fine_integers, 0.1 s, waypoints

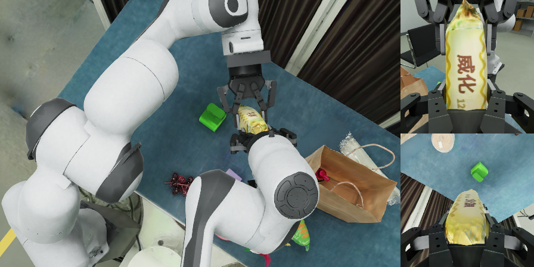R 447 -5 427, 36 34 -87, -68 73 0, 46. L 473 22 377, -67 -64 -38, -69 73 0, 48. Camera 202 -32 1377, 18 13 -98, 59 -81 0
44664,-537,42660,-9659,24636,2627,4630,47300,2165,37695,7404,-18466,4924,4797

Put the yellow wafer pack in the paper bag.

44647,-684,42740,-9654,24658,2583,4626,47115,1988,37837,7314,-18535,4887,7793
